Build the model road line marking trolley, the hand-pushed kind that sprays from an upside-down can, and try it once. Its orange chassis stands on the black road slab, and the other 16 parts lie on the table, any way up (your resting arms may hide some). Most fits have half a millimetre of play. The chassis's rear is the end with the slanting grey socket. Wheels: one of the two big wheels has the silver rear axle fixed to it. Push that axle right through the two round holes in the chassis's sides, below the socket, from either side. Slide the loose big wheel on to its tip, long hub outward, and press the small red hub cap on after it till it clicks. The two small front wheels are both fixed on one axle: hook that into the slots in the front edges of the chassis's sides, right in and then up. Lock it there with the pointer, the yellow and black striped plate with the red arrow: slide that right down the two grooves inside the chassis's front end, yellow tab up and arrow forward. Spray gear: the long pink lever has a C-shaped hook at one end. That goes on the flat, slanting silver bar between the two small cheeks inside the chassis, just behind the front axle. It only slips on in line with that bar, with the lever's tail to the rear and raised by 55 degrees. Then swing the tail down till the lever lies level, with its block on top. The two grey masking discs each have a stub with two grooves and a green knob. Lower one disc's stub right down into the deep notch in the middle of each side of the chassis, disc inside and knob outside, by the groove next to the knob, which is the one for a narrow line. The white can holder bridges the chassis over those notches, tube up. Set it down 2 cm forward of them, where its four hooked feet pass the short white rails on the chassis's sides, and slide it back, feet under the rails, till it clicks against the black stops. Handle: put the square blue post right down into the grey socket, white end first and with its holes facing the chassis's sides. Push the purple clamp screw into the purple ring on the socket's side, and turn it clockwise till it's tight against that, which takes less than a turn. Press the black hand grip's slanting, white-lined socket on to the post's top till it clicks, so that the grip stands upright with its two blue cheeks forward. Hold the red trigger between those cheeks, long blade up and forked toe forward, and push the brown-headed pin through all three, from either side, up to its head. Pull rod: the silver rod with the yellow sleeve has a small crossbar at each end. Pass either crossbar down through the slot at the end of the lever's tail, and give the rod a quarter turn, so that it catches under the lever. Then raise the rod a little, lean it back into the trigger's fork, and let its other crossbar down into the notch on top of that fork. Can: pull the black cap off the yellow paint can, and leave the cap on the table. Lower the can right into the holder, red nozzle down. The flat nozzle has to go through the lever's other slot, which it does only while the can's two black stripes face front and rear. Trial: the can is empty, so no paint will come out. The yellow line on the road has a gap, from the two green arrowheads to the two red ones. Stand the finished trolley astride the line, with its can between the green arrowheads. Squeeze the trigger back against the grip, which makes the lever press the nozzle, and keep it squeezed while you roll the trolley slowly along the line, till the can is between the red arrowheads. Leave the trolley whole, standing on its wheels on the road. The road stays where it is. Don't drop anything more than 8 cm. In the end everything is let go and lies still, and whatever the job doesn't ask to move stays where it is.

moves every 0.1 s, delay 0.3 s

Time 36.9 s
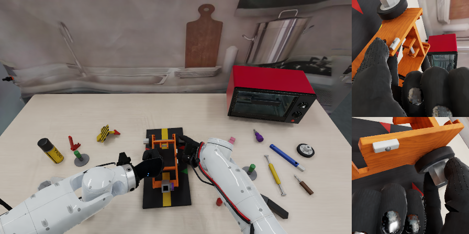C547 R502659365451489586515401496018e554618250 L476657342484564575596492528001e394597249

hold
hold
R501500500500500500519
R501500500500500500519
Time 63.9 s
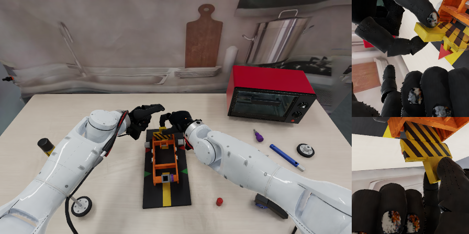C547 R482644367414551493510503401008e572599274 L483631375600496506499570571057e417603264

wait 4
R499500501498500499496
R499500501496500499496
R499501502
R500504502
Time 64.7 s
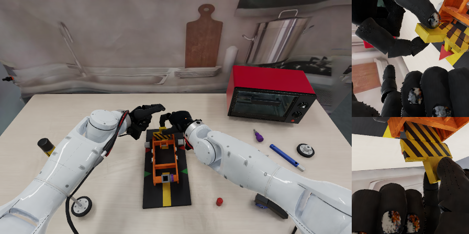C547 R482645367414551493510503401008e572599274 L484630375600496505499570571057e417603264

R501506501
R501507501
R500506500
R500506499
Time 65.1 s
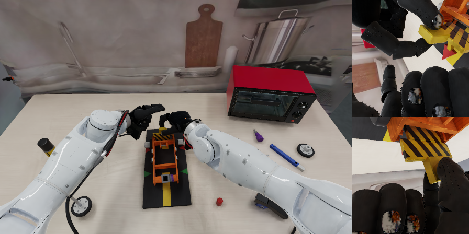C547 R482646367414551492510500400008e571599274 L484630375600496505499570571057e417603264

R500507500
R500506500
R500503500
hold
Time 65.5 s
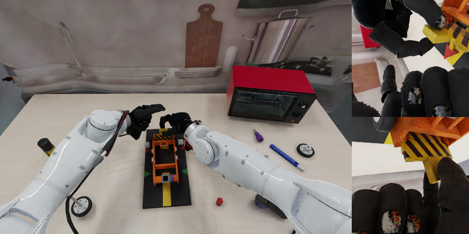C547 R482648368414551492510500400008e570599274 L484630375600496506499570571057e417603264

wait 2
R500503499
R500506500
R500507500
R500507500
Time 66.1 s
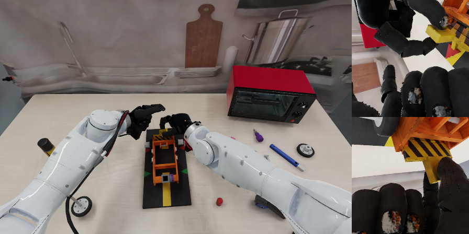C547 R482649368414551492510500400008e569600274 L484630375600496506499570571057e417603264

R500507500
R500506500
R500504500
hold
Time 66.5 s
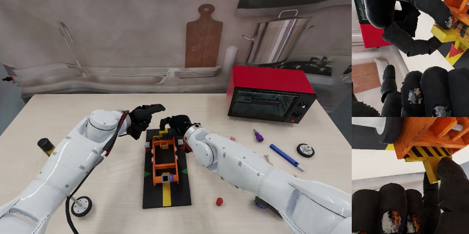C547 R482652368414551492510500400008e568600275 L484630375600496506499570571057e417603264

hold
hold
hold
R500500500500499500519
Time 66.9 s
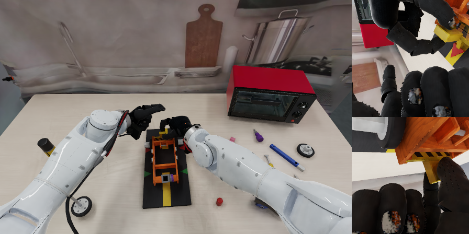C547 R482653368414551492510500400008e567600275 L484630375600496506499570571057e417603264

R500500500500499500519
R500500500500500499510
hold
hold
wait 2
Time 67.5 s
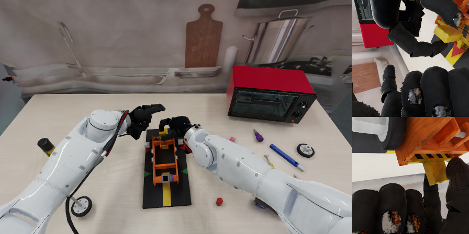C547 R482653367415551491510500401020e567600275 L484630375600496506499570571057e417603264

R505498501 L490497495500500500461
R508496501 L479493491500500500461
R509494501 L468491489500500500487
R507493501 L467490487
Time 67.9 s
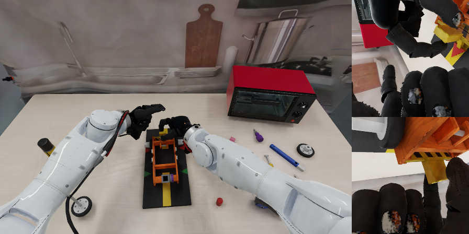C547 R482653368415551491510500401020e568600275 L484630374600496505499570571046e416603264

R506494502 L470491488
R503496501 L472493485
R501498501 L471494482
R499498501 L469495480
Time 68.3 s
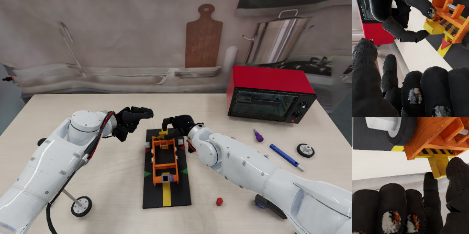C547 R485651368415552491510500401020e570600274 L472627370600496505499570571018e409603258

L470495478
L471496476
L472497475
L472497475
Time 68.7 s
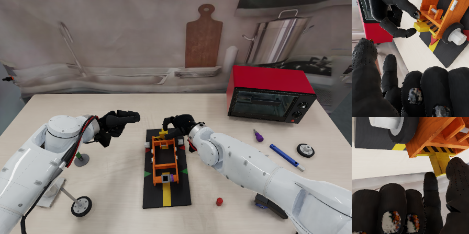C547 R486651368415552491511500401020e571599274 L461625362600496505499570571018e400601250

L472498474
L473498474
L474499474
L474499473
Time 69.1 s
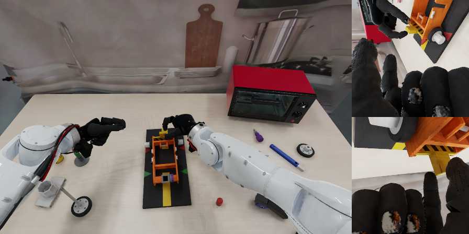C547 R486651368415552491510500401020e571599274 L448624351600496505500570571018e392598238

L474499473
L474499473503496504500
L474499473505492507500
L482499477504493506500
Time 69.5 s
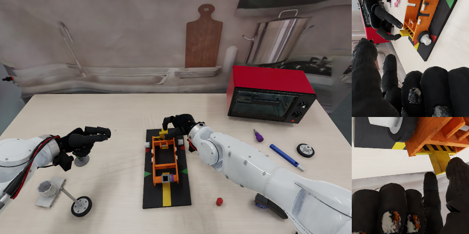C547 R486650368415552491510500401020e571599274 L439623342600496505500570571018e386594228

L482499477505493506500e494482467
L479500474507491508500e498482461
L483501478505493507500
L484501477506493506500
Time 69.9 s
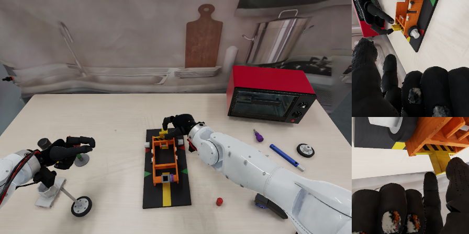C547 R486650368415552491510500401020e571599274 L430623332599503515487565575018e383588215

L479501475508491508500
L483503478505492506500
L484503478505492506500
L481505474507491508500
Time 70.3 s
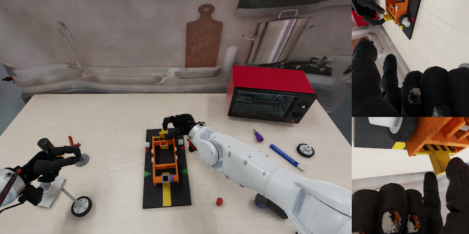C547 R486650368415552491510500401020e571599274 L421624323596512527471555578018e384583201

L485506477505492506500
L486508478505492505500
L484511476507491507500
L487512479505492506500
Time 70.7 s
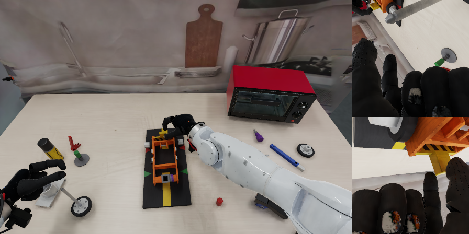C547 R486650368415552491510500401020e571599274 L414626313590519540456545578018e391581188

L492518480505492506500
L493524479507490508500
L496523481504492505500
L501525487504493504500
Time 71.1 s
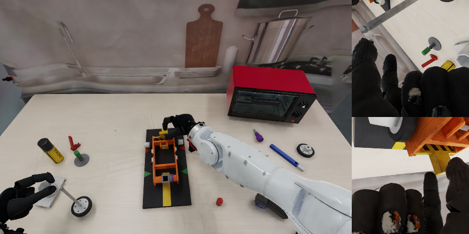C547 R486650368415552491510500401020e571599274 L408630305582523552443533575018e398580179

L503530489507491507500
L506528491505492505500
L506525494504493504500
L505522496505493505500
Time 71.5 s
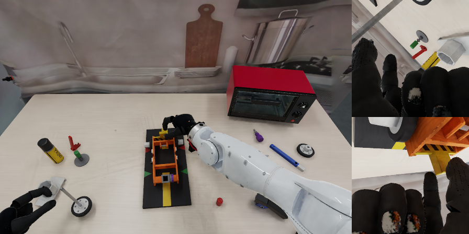C547 R486650368415552491510500401020e571599274 L407640299572526564431519570018e406584175

L506522495504494504500
L504518496504495503500
L502510498502497502500
L503507501501498501500
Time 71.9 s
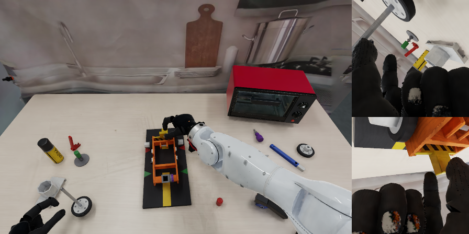C547 R486650368415552491510500401020e571599274 L409650296563527573423509563018e414592176

L503506503502498502500
L504508503502498502500
L504507503501498501500
L503506503501498501500
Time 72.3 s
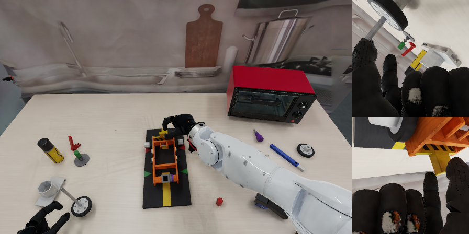C547 R486650368415552491510500401020e571599274 L410655296558527577420504559018e418596178

L503505502502498501500
L503506502502498501500
L503504502
L501501501
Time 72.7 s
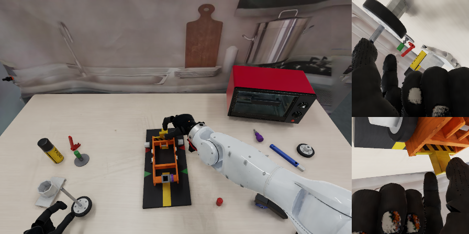C547 R486650368415552491510500401020e571599274 L412658297555526579418501557018e421599180

hold
hold
hold
L502500504500506500500
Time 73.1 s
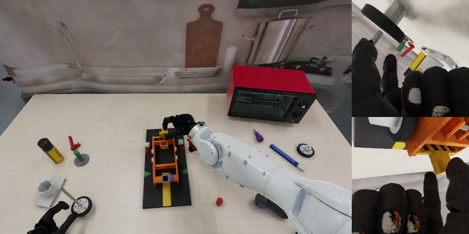C547 R486650368415552491510500401020e571599274 L412659297555526580417500556018e421600182

L505501507500513501500
L505501508500516501500
L506503508500517501500
L503502505500510500500
L501502505
L503502505
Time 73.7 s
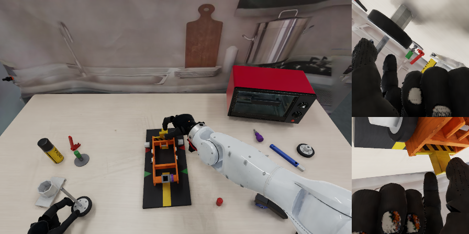C547 R486650368415552491510500401020e571599274 L415659300568526569429500571018e415600184

L504501506
L504502505
L504503505
L504503506
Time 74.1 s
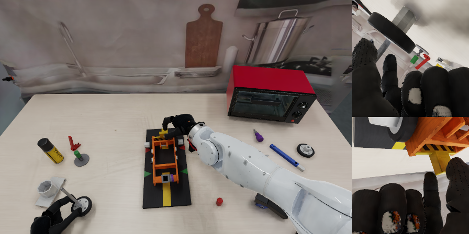C547 R486650368415552491510500401020e571599274 L416660302572526565433500574018e412601187

L503501504
L501500501500500500480
L500500500500500500480
hold
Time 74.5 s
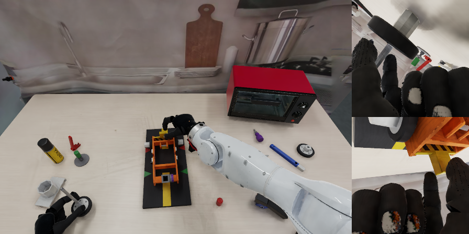C547 R486650368415552491510500401020e571599274 L417661304572526565433500574018e413602188

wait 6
R507496499502496499500 L500491500499500503500
R513491499503493498500 L500482501498501505500
R513490497505489495495 L504485504496504510500
R507490491507485493495 L507494508494505515500
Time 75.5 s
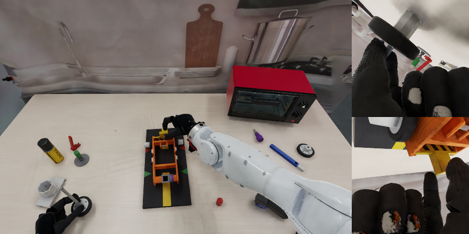C547 R486650367415551489513501401020e572598275 L418660304571528564433500574004e412601188

R504493488508484493500 L509499509494505516500
R505496487508484493500 L511500509494506516500
R505499486508484493500 L511501509494506516500
R506500487508484493500 L511500510494506516500
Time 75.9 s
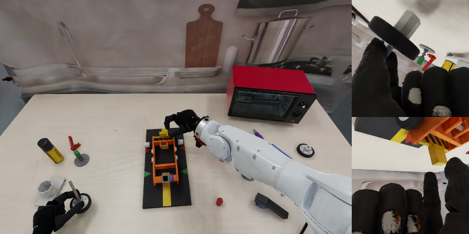C547 R489646365421558480529507405019e576595276 L419657306568543559437494578003e409598187

R506500487508484494500 L511500510494506516500
R507500488508484494500 L511499511494506516500
R507501487507484493500 L511500511494506515500
R506501487507484493500 L511500511494506515500
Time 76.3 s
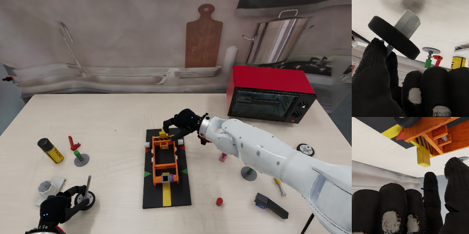C547 R490645359433568470552514416018e578591278 L423659309559565548446488583003e405597189

R506501487508484493500 L511500510494506516500
R505501487508484493500 L512500510494507516500
R504501486507484494500 L513500511494507516500
R504501486507484494500 L512500511494506516500
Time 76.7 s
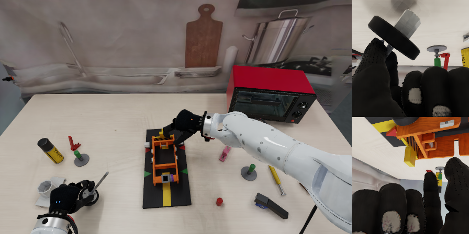C547 R492645353448577464572517433018e578587281 L427661313545582536456486589003e400597194

R505502486507484493500 L512501511494506516500
R504502486508484493500 L512501510494506516500
R504502486508484493500 L512501510494506515500
R503502485507483494500 L513501510494506515500
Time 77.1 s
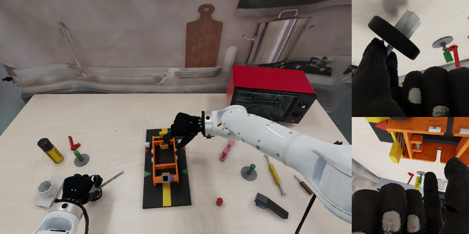C547 R494645347464586462587516453018e577582284 L431662317525594523468486593003e395597203

R503504486507483494500 L512502510494506516500
R504506487507484493500 L513502510494507516500
R504509489507485493500 L513503509494506515500
R502510492507486494500 L511504508494505514500
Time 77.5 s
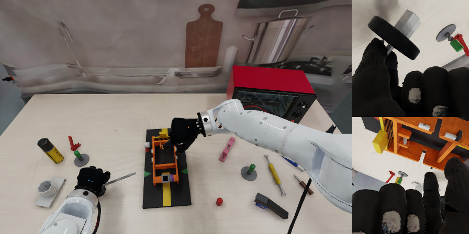C547 R495646342481592466597511478018e576578287 L435664320503599512478489597003e393599213

R502508495504490496500 L508503506496504509500
R502507497502494497500 L506503504498502505500
R502508498502496498500 L505504502498501504500
R502508497502496498500 L507505501498501503500
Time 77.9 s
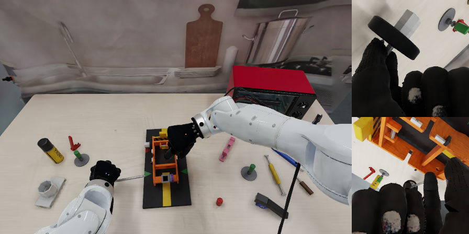C547 R496649337496596473600504499018e572575290 L439665323483598504488494599003e396603222

R502508497502496498500 L506504502499501503500
R501508498501496498500 L505505502499502504500
R501507498501497499500 L504504501499502503500
R502504499 L503502500
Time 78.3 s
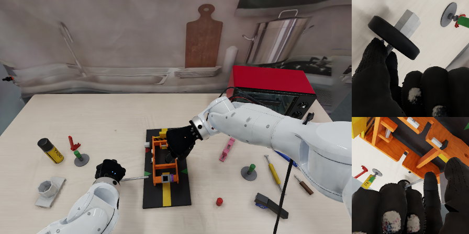C547 R496651337500597476600501506018e570575291 L441667324477597502490496599003e398605225

R502502499
R502502499
R502502499
R502502499
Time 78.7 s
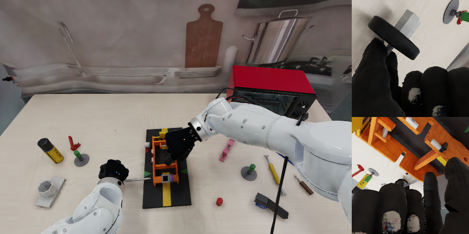C547 R496653336501598478600500509018e568575291 L443668324475597502492496600003e400606226

R501501499
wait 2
R501508498
R502513496
R501514496
R500507498
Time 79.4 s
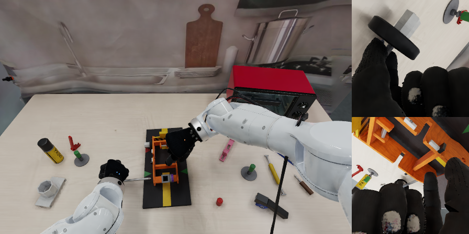C547 R496654336502597478600500509018e568575291 L443668324474597502492496600003e400606226

R499506499
R499506499
R499507498
R499506498
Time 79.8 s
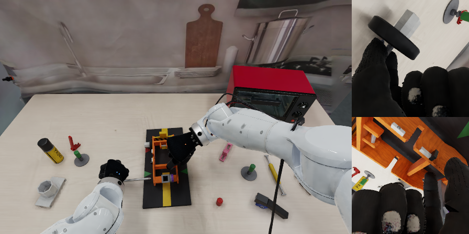C547 R497658335502597478600500509018e567577290 L443668324474597502492496600003e400606226

R499507498
R500507498
R500504499
R499501500500500499483
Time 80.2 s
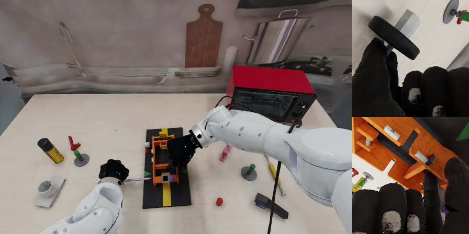C547 R497661334502597478600500509018e566578290 L443668324474597502492496600003e400606226

R498500500500499500483
hold
hold
hold
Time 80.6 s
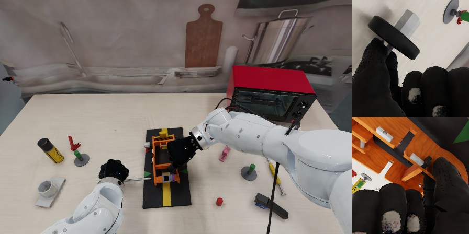C547 R497662334502597477600500509001e565579290 L443668324474597502492496600003e400606226

hold
hold
hold
hold
hold
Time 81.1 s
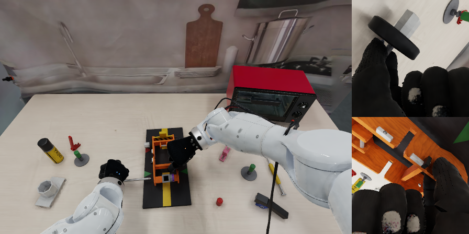C547 R497662334502597477600500510001e565579290 L443668324474597502492496600003e400606226

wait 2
L500500499500499500500
L503500499
L506500500
L507500501
L507500501
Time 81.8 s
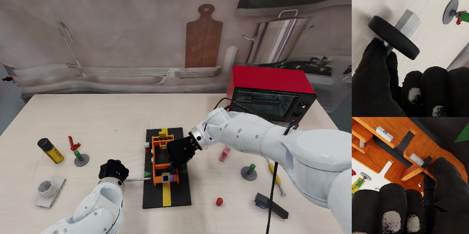C547 R497662334502597478600500510001e565579290 L443668324474597501491496600003e400606227

L504500501
L504500501
L505500501
L505500500
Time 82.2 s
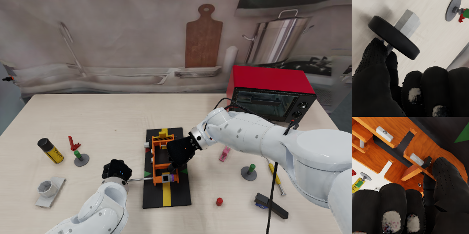C547 R497662334502597478600500510001e565579290 L446668324474597501491496600003e402607227

hold
hold
hold
hold
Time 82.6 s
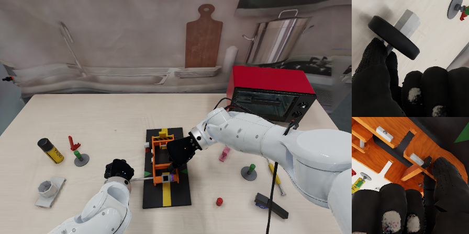C547 R497662334502597478600500510001e565579290 L447668325474597501491496600003e403608228

L511500501
L522500502
L526500502
L522500502
L516500502
L513500502
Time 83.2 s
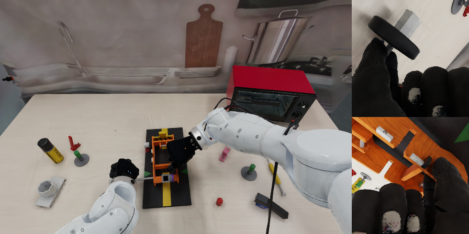C547 R497662334502597478600500510001e565579290 L454668325474597501491496600003e407611229

L511500501
L510500501
L508500501
L507500501
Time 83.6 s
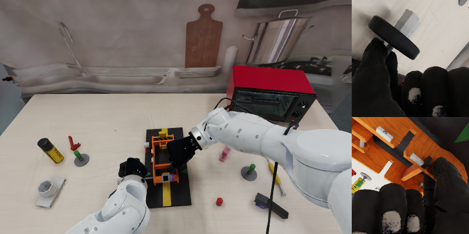C547 R497662334502597478600500510001e565579290 L460668326474597501491496600003e411613231

L507500501
L504500501
L501502500500501495500
L500504500501501492500
